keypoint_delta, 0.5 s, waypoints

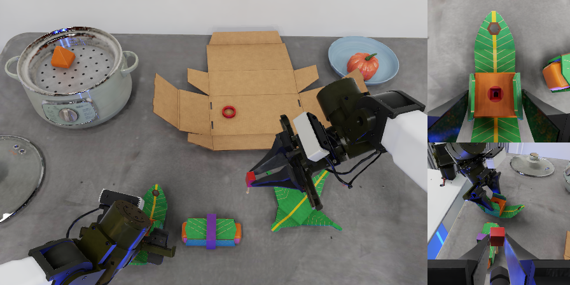R 77 501 280, -85 50 -15, -18 0 98, 16. L -129 642 239, 14 82 55, 97 0 -25, 57. Camera 689, 1 82 57, 100 -1 0

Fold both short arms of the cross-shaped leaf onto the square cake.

R500500500497500515503500484 L534500454435499532455499474
